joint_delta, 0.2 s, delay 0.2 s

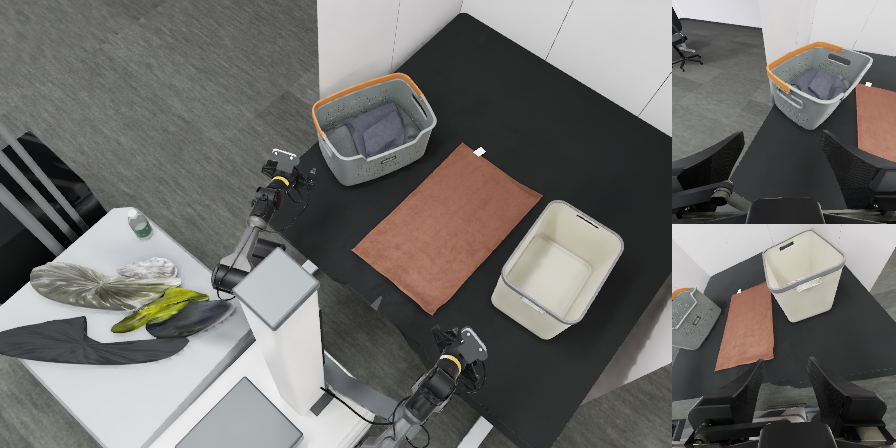R joints -2 19 -41 7 68 14, 128 -287 283, 74 12 -66, -12 -95 -30, 56. L joints 26 41 -28 -7 25 7, 234 406 255, 78 32 -54, 37 -93 -1, 100. Camera -403 -318 1751, 34 30 -89, 67 -74 1

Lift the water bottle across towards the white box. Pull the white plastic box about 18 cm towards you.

R465686380492510652499 L676730477502273488500
